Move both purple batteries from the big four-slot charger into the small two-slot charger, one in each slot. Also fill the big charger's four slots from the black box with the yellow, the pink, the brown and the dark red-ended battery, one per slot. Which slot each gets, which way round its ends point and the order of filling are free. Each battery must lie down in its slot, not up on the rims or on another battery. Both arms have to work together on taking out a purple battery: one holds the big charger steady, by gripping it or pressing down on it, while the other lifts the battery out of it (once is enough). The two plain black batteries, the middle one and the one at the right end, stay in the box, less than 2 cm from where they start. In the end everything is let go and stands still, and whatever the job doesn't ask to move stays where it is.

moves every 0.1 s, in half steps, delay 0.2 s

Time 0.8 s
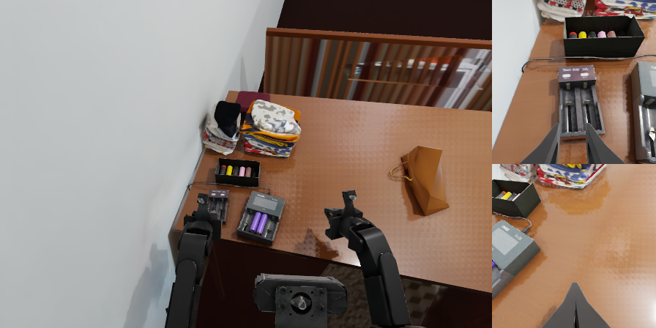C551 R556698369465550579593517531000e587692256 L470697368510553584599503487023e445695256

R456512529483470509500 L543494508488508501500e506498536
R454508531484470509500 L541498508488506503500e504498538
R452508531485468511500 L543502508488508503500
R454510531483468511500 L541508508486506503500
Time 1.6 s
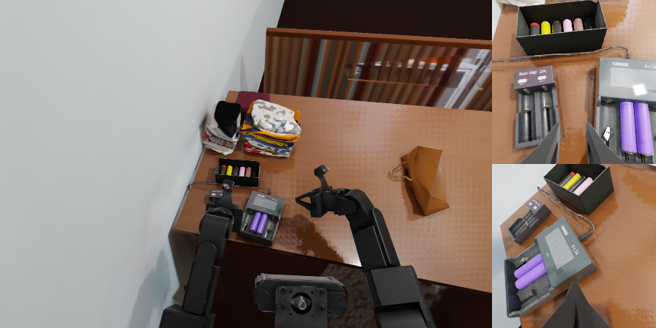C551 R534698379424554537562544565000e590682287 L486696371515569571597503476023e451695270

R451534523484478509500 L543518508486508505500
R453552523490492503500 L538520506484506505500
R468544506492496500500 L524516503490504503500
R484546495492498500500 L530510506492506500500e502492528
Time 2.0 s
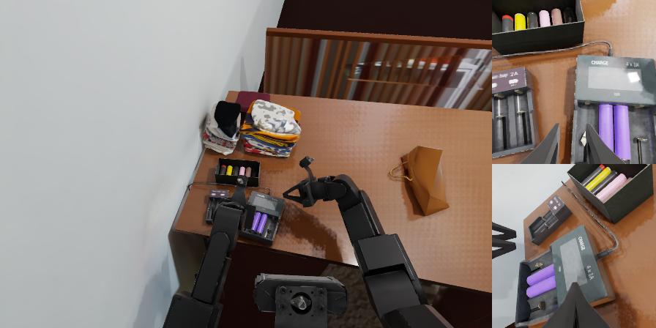C551 R525700384415550517546553571000e586674302 L495698372517576563596502472023e453693277

R496544500 L532518504486506503500e500490534
R500536500 L524512507492504504500
R500524496 L518516505492502502500
R503530490 L520524501488504505500
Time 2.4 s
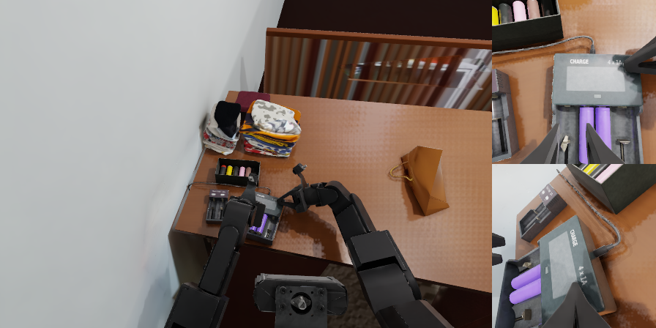C551 R522708384414549515544555571000e584673305 L501700373519580557595500468023e455692283

R505528490 L520520503488504503500e494490528
R507530488 L518514503492504500500e490490527
R505532486496500496500 L506516504494504506500
R505536484494500496500 L492526502492498506500
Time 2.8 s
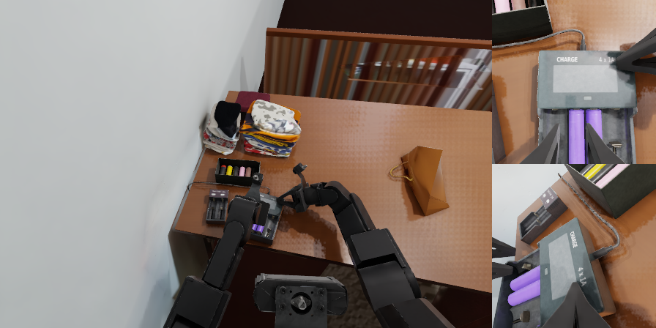C551 R522708384413547516543554572000e584672306 L506703373520584551594498466023e456691286

R505538482492498496500 L494524502492498504500
R507542480492498496500 L498520502494500504500e487492517
R509544479492500494500 L500518502494500504500e485492519
R509546477492500492500 L496516504496502506500
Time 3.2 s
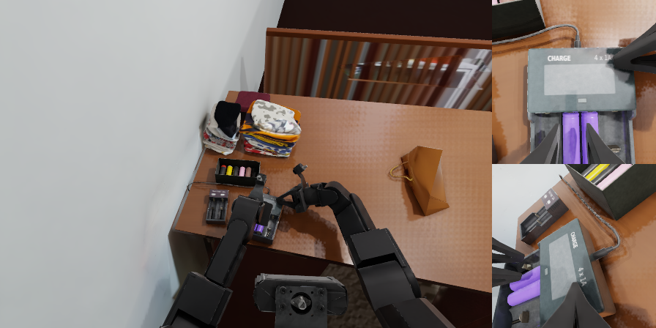C551 R521708384413546516542554573000e584672306 L506705373519586548594498466023e456690288

R509544477490500493500 L494512502
R509544477490500493500 L494508500
R509544477490500493500 L494504500
R509544477490500495500 L494504500
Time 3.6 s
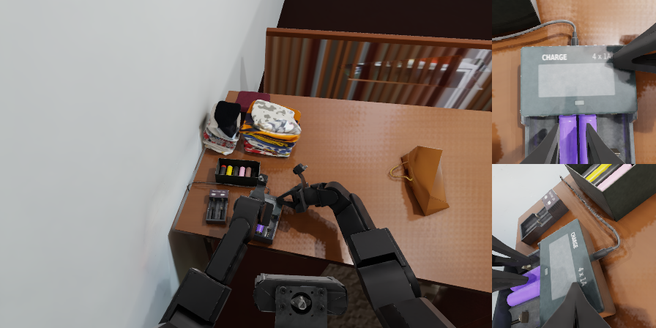C551 R521708384413546516542554573000e584672306 L507707374518587546594498466023e454689291

R509544477490500493500 L494504500
R509544477490500493500 L496504500
R509544477490500495500 L496502500
R509544477490500495500
R509544477490500493500
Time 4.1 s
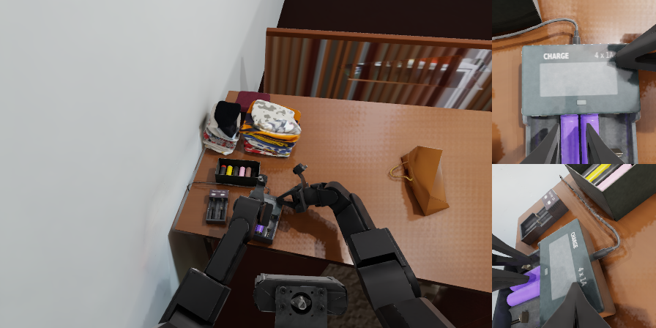C551 R521708384413546516542554573000e584672306 L507708374518587545594499466023e454689291

R509544477490500493500
R509544477490500495500
R509544477490500495500 L498502500
R509544477490500495500 L498504502500498500500
R509544477490500495500 L496508502498496502500
R509544477490500493500 L496508500
R509544477490500495500 L498506502e488496509
R509544477490500495500 L500508500500498500500e486494509
R509544477490500493500 L496512502
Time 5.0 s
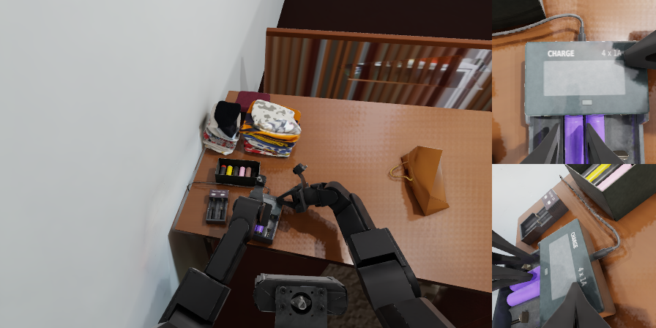C551 R521708384413546516542554573000e584672306 L506709374516588545594499467023e453689291

R509544477490500495500 L500512500
R509544477490500495500 L502512498498500500500
R509544477490500495500 L502514498
R509544477490500495500 L504516498496500500500
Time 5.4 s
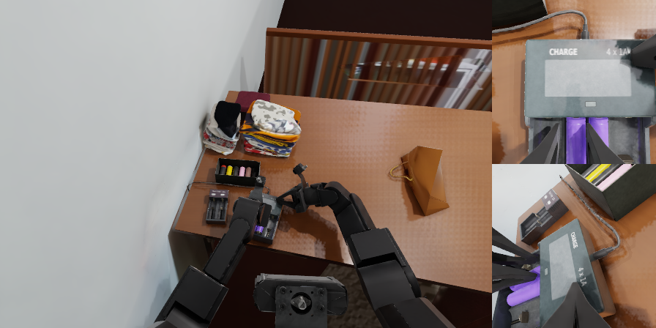C551 R521708384413546516542554573000e584672306 L505711374515588545595500468023e452688292

R509544477490500495500 L502516496e490496509
R509544477490500495500 L504512498e490496509
R509544477490500495500 L502506498
R509544477490500493500 L504502498
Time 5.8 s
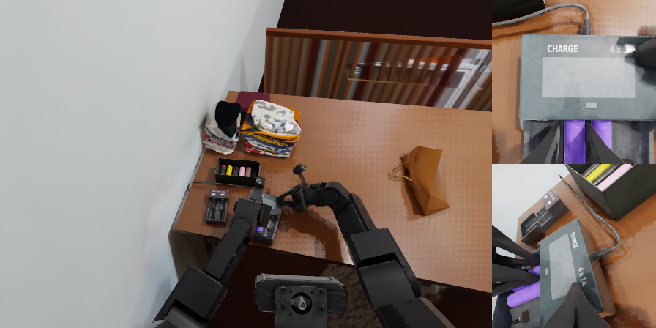C551 R521708384413546516542553573000e584672306 L505713374515589543595499469023e451688293

R509544477490500495500
R509544477490500495500
R509546477490500493500
R509546477490500495500
R509544477490500495500
R509544477490500493500
R509544477490500493500 L502502498500500498477
R509544477490500493500 L502502498500500498477
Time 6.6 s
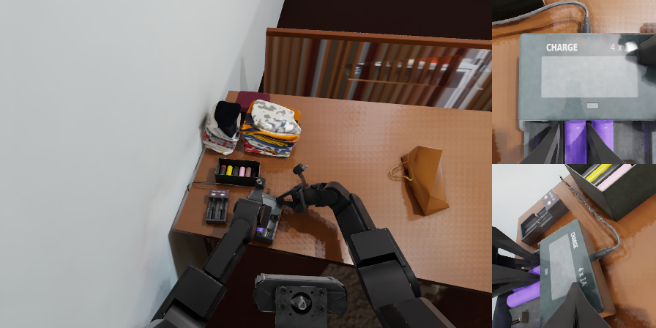C551 R521708385413546517542554573000e584672306 L505713374515589543595500468023e450687293

R509544475490500495500 L502502498500500500484
R509544475490500495500 L502502498500500500484
R509544475490500493500 L500486498500500500484
R509544475490500493500 L500470498e491492515
R509544475490500495500 L496446504510500497490e483492511
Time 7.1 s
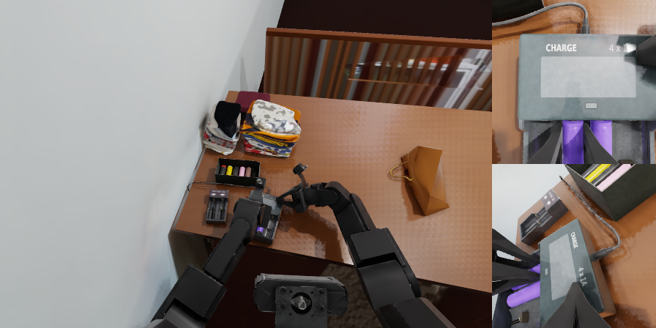C551 R521708385413546517542554573000e584672306 L505713374515589543595499468017e450687293

R509544477490500495500 L491424515524500495490
R509544477490500495500 L466436530528492494490
R509544477490500495500 L448456539528488494490
R509546477490500495500 L436474540522486497490
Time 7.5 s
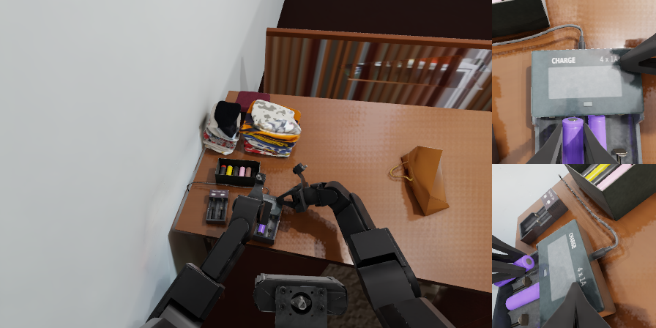C551 R521708385413546516542553573000e584672306 L505706374516587547595499468017e449687294

R509546477490500495500 L430482538524486497490
R509544477490500495500 L434484538528486494490
R509544477490500495500 L447492523518488497490
R509544477490500495500 L445496525520486495490
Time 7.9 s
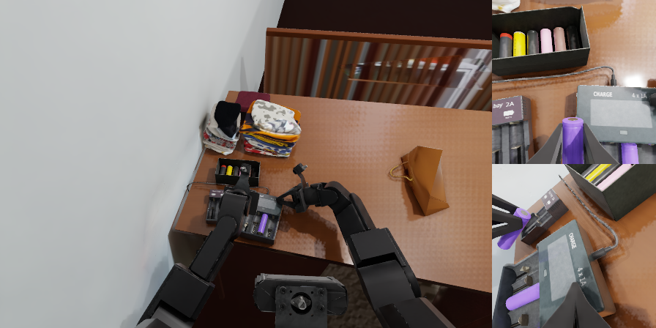C551 R521708385413546516542553573000e584672306 L495699384515573567597501477017e443686293

R509546477490500495500 L442492537530484494490
R509546477490500495500 L451504519516486497490
R509546477490500493500 L451516513512488499490
R509544477490500493500 L455510517518490497490
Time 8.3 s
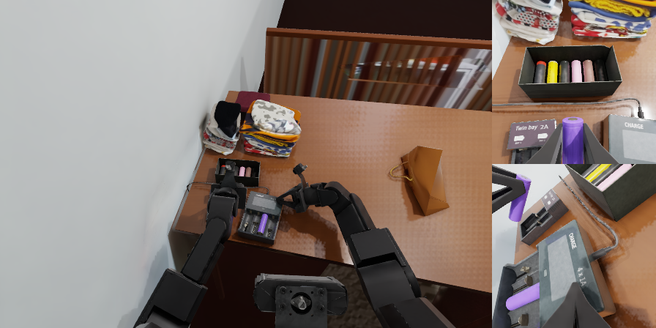C551 R521708385413546516542553573000e584672306 L487695391512559580599500484017e441687290

R509544477490500493500 L449512517514488497490
R509544477490500493500 L452520507508492500490
R509544475490500495500 L464522498
R509544477490500495500 L468522494500498502490
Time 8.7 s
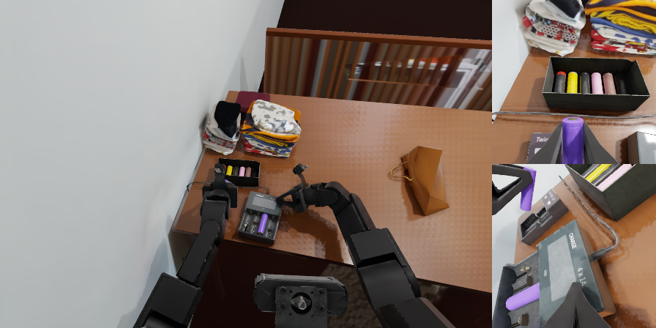C551 R521708385413546516542554573000e584672306 L479696395508548588600499492017e439688287

R509544477490500495500 L472516496
R509544477490500493500 L476512497502498500490
R509546477490500493500 L476512497
R509544477490500495500 L474514496
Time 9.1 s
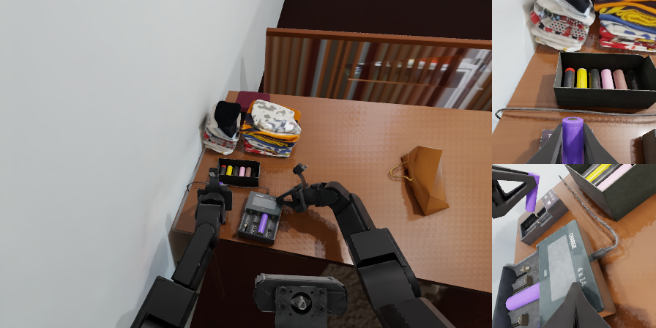C551 R521708385413546516542554573000e584672306 L476699394507547588600499492017e437688285

R509544477490500495500 L474512496502498500490
R509544477490500493500 L478510497
R509544477490500495500 L484510497
R509544477490500495500 L490504499
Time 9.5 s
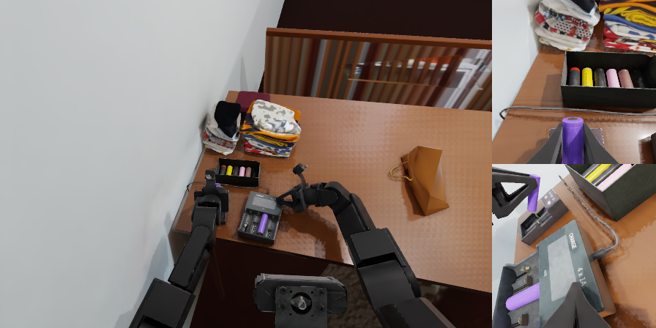C551 R521708385413546516542554573000e584672306 L473701394507545589600499492017e435688283

R509544477490500493500 L490502499
R509544477490500495500 L490500499
R509544477490500495500 L492502498
R509544477490500493500 L494500498
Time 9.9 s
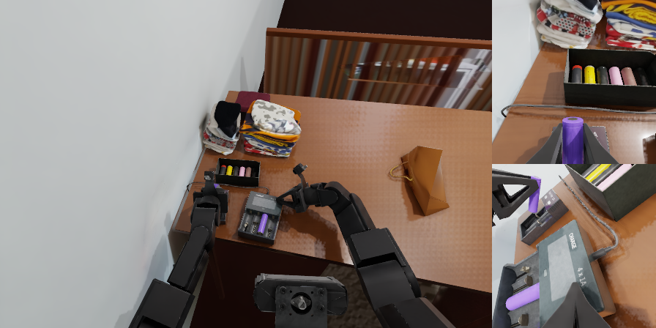C551 R521708385413546516542554573000e584672306 L472701394507545589600499493017e435688283

R509544477490500495500
R509544477490500495500
R509544477490500495500
R509544477490500495500
